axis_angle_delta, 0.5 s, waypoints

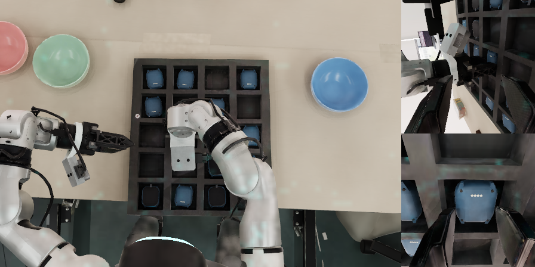R 317 13 38, 7 0 -100, -6 100 0, 37. L 261 125 137, 0 -88 -47, 3 47 -88, 48. Camera 102 -36 987, 22 1 -97, 6 -100 0

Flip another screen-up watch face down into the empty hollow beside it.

right position: 0.1 -0.1 0.0; rotation: 0.66 -0.54 -0.52 0.2; gripper: 5.2
left position: 0.0 0.0 0.0; gripper: 4.8
